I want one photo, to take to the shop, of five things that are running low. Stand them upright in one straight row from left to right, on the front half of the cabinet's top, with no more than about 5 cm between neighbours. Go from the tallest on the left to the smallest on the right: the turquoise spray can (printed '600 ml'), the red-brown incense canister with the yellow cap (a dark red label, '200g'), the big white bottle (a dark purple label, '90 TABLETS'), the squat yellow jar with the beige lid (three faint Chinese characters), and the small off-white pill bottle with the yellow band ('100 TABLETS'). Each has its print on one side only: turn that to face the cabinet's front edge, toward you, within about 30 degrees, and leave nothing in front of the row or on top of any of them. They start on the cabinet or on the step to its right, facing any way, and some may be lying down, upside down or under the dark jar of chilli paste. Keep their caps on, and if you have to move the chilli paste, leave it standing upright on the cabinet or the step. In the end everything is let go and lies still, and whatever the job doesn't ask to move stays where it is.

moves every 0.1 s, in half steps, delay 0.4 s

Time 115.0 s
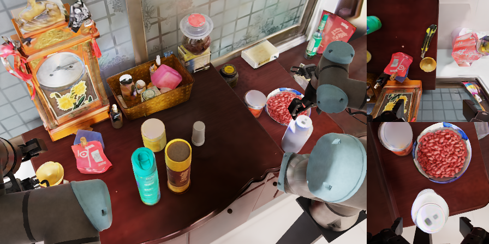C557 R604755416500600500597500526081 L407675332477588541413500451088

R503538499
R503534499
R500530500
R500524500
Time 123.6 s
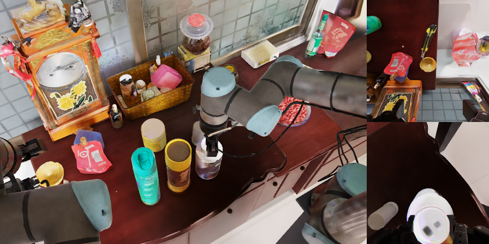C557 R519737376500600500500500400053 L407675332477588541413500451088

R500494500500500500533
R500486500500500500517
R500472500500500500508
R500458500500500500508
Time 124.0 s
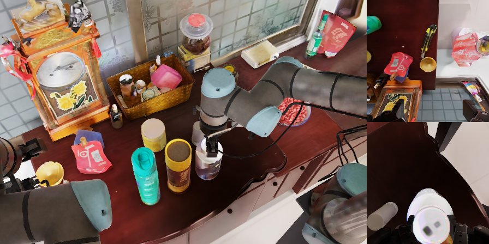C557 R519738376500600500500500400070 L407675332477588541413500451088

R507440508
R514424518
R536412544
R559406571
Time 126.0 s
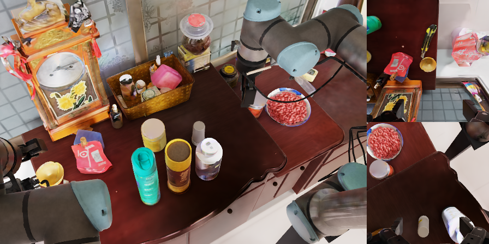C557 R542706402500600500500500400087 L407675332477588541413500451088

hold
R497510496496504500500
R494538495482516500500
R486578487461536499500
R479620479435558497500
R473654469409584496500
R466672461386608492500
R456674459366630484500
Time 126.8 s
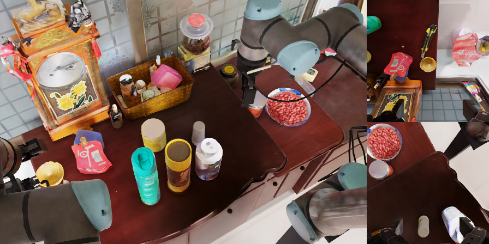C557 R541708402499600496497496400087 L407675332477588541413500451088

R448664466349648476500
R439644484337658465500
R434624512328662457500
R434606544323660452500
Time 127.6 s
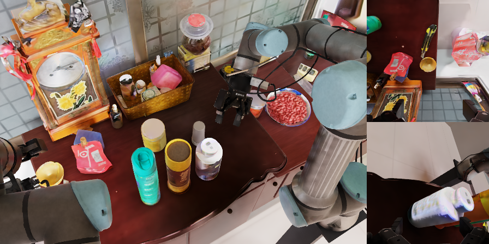C557 R530744397462552423423436495087 L407675332477588541413500451088

R490560580403568475500
R496542554436542485500
R499526530462524491500
R499514515480512495500
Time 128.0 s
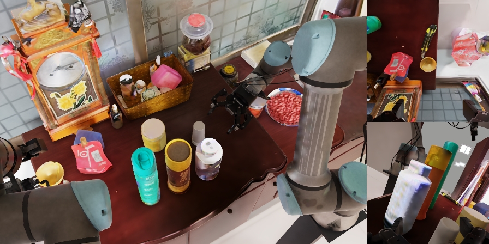C557 R525754408426511433433474570087 L407675332477588541413500451088

R499508506490506497500
R499504502494504499500
hold
hold
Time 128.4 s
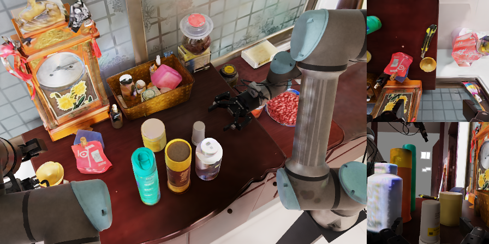C557 R524758414416501446446498584087 L407675332477588541413500451088

hold
hold
hold
hold
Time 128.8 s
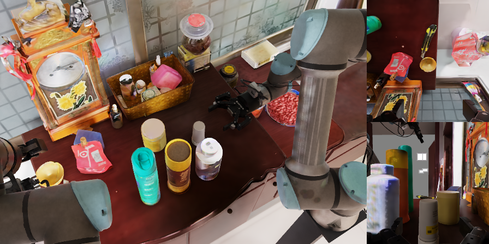C557 R524759415415500447447500585087 L407675332477588541413500451088

hold
R494504495502498501482
R487510489502498501482
R480516486502498501482
R475520483
R472520480500500500493
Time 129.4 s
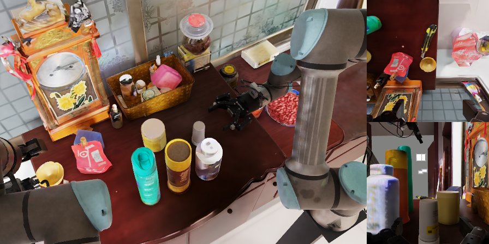C557 R524759415415500447447501585087 L407675332477588541413500451088

R470518479
R468514478
R468510480
R466506479
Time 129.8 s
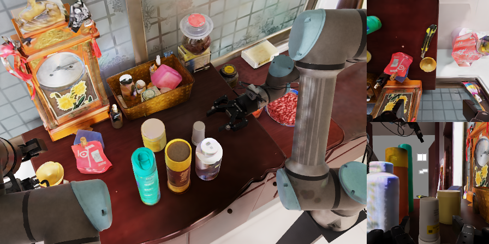C557 R522761413415500447447500585069 L407675332477588541413500451088

R466502479
R464502478
R464500478
R464500478
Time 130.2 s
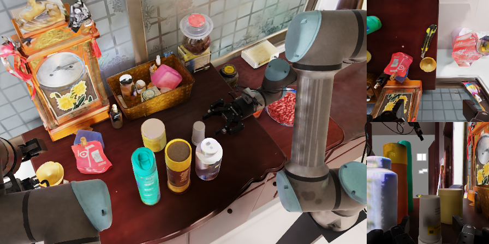C557 R518762410415500447447500585069 L407675332477588541413500451088

R464500478
R468500480
R471500482
R477498487
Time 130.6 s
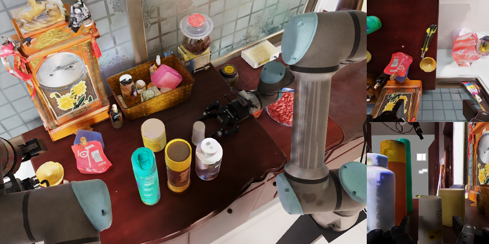C557 R514762408415500447447500585069 L407675332477588541413500451088

R481498489
R488498492
R493500497
R496500498501500498460
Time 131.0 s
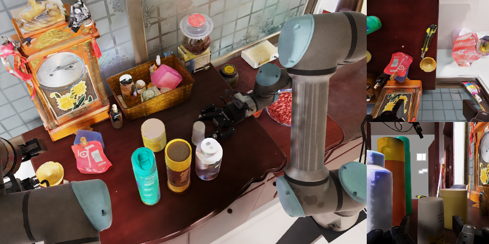C557 R510762406415500447447501585069 L407675332477588541413500451088

R498500499503500499460
R500498500501500498460
hold
R500498500500500500460
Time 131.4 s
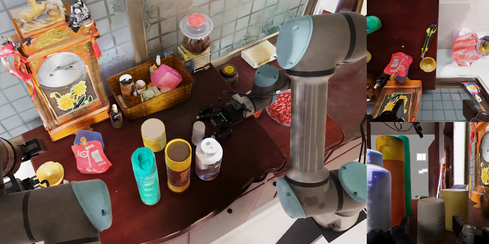C557 R509762405415500447447500585069 L407675332477588541413500451088

R500498500500500500460
R500492500500500500460
R500484500500500500460
R500472500486500493490
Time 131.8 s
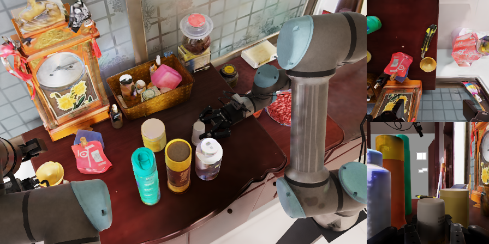C557 R509762405415500447447500585042 L407675332477588541413500451088

R500462500470500483490
R522452504459500475490
R542446509450500469490
R574436518445500467490
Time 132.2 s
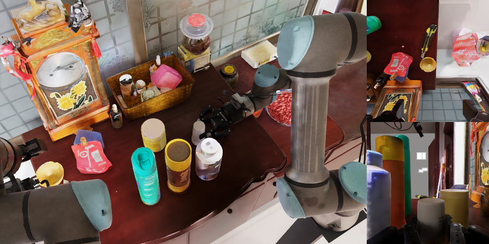C557 R509761405415501447447501585042 L407675332477588541413500451088

R599428521442500463490
R599432521442500463490
R593438518440500462490
R567456513420500450490
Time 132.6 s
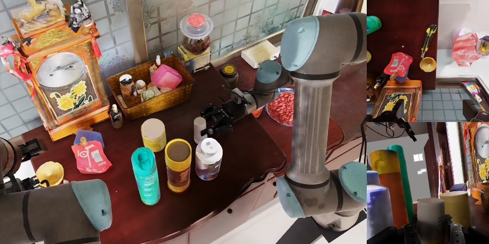C557 R512755405415500447448520583042 L407675332477588541413500451088

R543472507399500438490
R525484503378500426490
R513492502365500417490
R506496501358500411490
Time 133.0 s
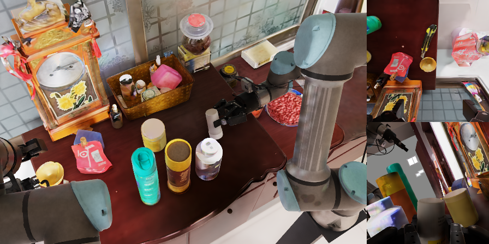C557 R523747408415501447454548574042 L407675332477588541413500451088

R504498502355500410490
R502500501353500409490
R502500501353500409490
R502500501351500408490
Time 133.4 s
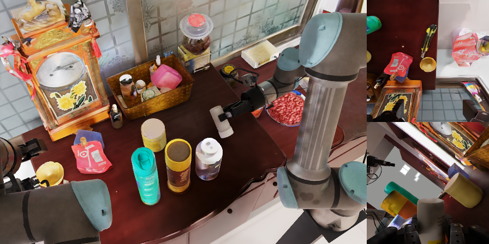C557 R526746408415500447476589539042 L407675332477588541413500451088

R502500501351500408490
R502500501385500429490
R502500501422500451490
R502500501454500471490
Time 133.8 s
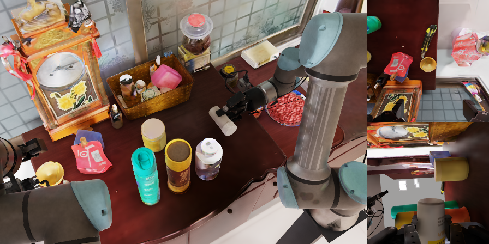C557 R526746408415500447512597480042 L407675332477588541413500451088

R502500501476500486490
R502500501490500493490
hold
hold
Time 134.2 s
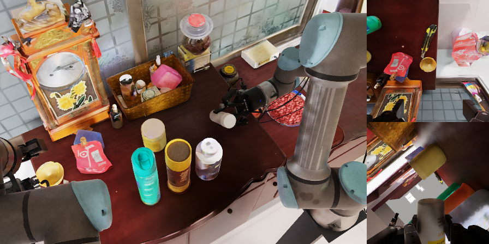C557 R526746408415500447537572441042 L407675332477588541413500451088

hold
hold
hold
hold
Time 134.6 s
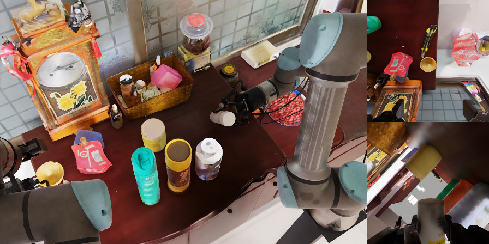C557 R526746408415500447539568438042 L407675332477588541413500451088

R508506502498504499490
R532518507489510495490
R568538511477520489490
R604556510460532481490
R633572505445544476490
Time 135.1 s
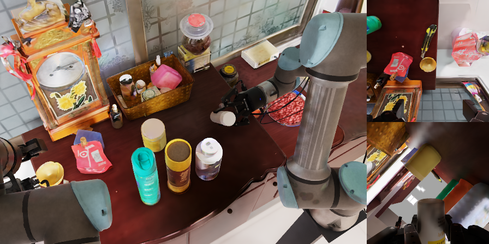C557 R526746408415500447539568438042 L407675332477588541413500451088

R648580494433552472490
R646578479425558472490
R631570468418560476490
R608556461417560482490
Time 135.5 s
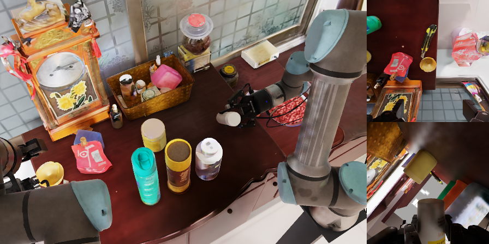C557 R535750409411500455536559428042 L407675332477588541413500451088

R581542461424556488490
R556528467433548492490
R535516475449536495490
R519508485465524499490
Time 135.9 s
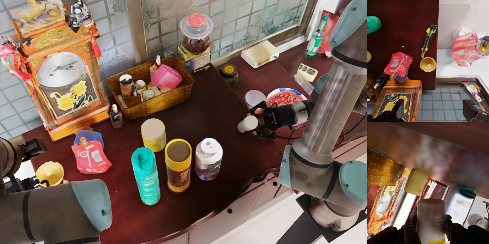C557 R553760407402500478521530407042 L407675332477588541413500451088

R509504491480514499490
R504502495488508501490
R501500498495504502490
hold
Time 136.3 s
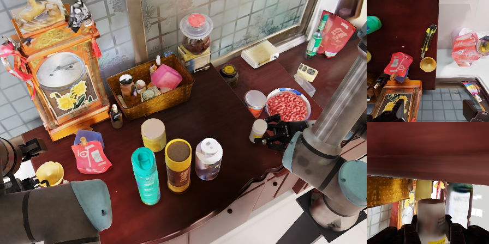C557 R560763403400500497503505400042 L407675332477588541413500451088

hold
hold
hold
hold
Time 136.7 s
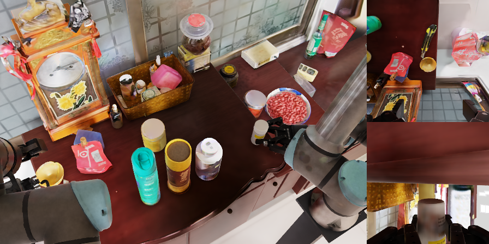C557 R560763403400500500500500400042 L407675332477588541413500451088

hold
R500502500
R501504498
R501506498
R501508498
R502508496
R502508496
R500508496
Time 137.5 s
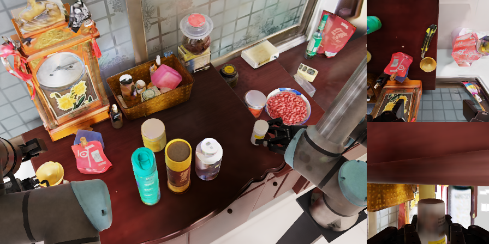C557 R560763403400499500500500400042 L407675332477588541413500451088

R500508496
R499506497
R499506497
R499506497
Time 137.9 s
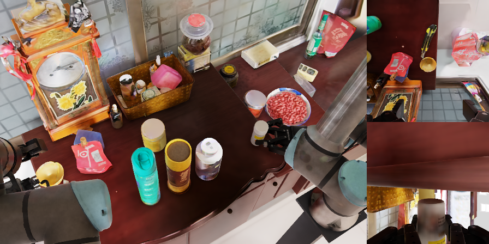C557 R560764403400499500500500400042 L407675332477588541413500451088

R500508496
R500508496
R500508496
R500508496
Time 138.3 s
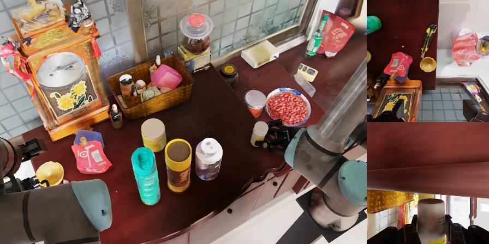C557 R560765402400499500500500400042 L407675332477588541413500451088

R500508496
R500508496
R500506496
R499506497
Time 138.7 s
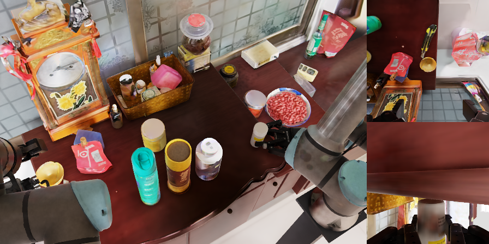C557 R560766402400499500500500400042 L407675332477588541413500451088

R499506497
R501506498
R501506498
R500508500
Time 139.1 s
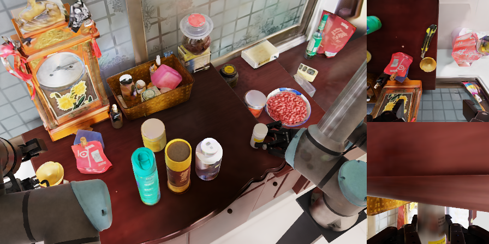C557 R560767401400499500500500400042 L407675332477588541413500451088

R500506500
R500508500
R500508500
R500508500
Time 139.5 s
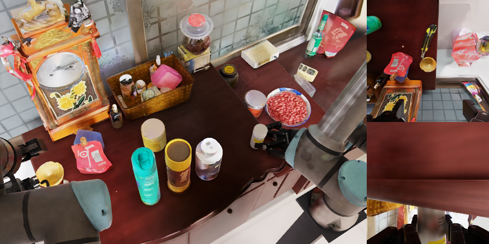C557 R560768401400499500500500400042 L407675332477588541413500451088

R500508500
R500508500
R500508500
R500508500
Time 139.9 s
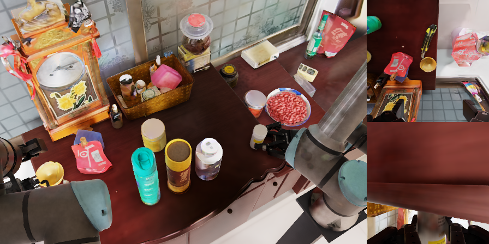C557 R560768401400499500500500400042 L407675332477588541413500451088

R500508500
R502508501
R502508501
R502508501
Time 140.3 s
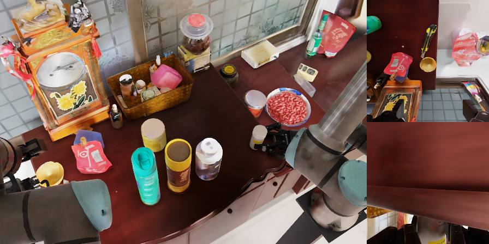C557 R560769401400499500500500400042 L407675332477588541413500451088

R500508500
R500500500
hold
R500498500
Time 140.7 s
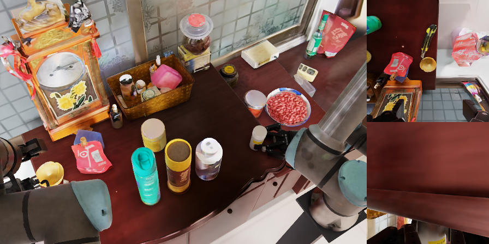C557 R560770401400499500500500400042 L407675332477588541413500451088

R500496500
R500494500
R498494499
R498494499
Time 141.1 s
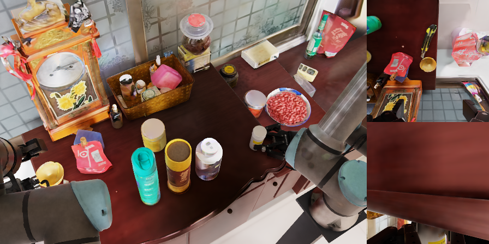C557 R560770401400499500500500400042 L407675332477588541413500451088

R498496499
hold
hold
hold
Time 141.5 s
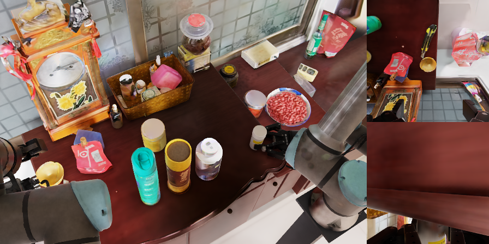C557 R560770401400499500500500400042 L407675332477588541413500451088

R501498498499500502527
R501498498499500502527
R501498498499500502527
R500498500499500502527
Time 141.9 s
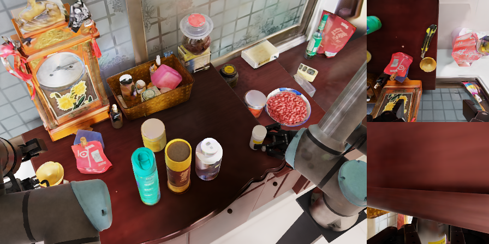C557 R560769401400499500500500400042 L407675332477588541413500451088

R506494501500500500540
R513490502500500500527
R526482501500500500518
R535476501500500500518
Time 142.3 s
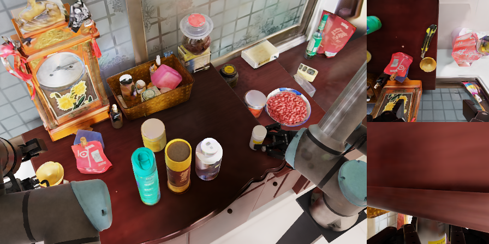C557 R560769401400499500500500400060 L407675332477588541413500451088

R555460500500500500509
R572448502
R544418501
R510394503
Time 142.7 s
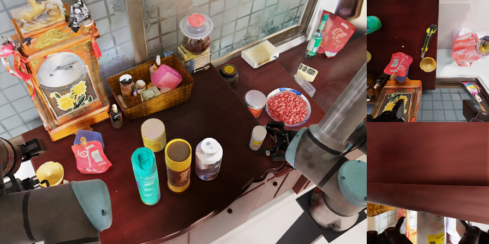C557 R561767401400498500500500400086 L407675332477588541413500451088

R493410501
R486434502
R487460500
R491480500
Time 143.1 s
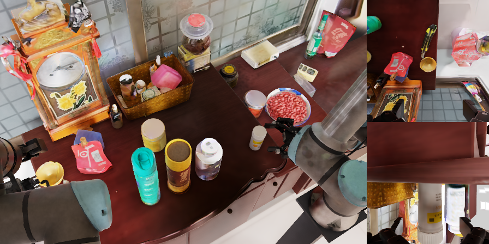C557 R568760401400498500500499400087 L407675332477588541413500451088

R496490500
R497496501
hold
hold
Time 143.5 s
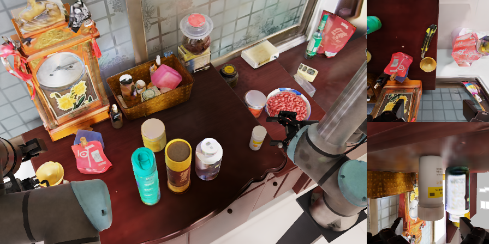C557 R566752401400498500500500400087 L407675332477588541413500451088

hold
hold
hold
R494488508
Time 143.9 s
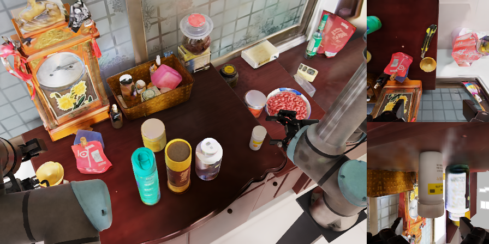C557 R566751401400498500500500400087 L407675332477588541413500451088

R487472518
R473444533
R459418547
R446394552
R435378551
R430366548
R426360547
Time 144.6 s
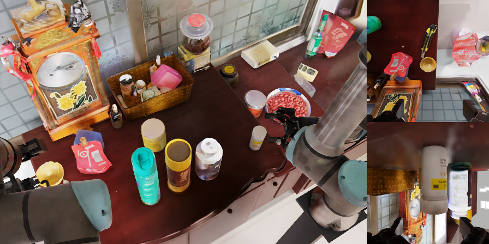C557 R564747404400498500500499400087 L407675332477588541413500451088

R425356546
R424354543
R422354542
R422354542
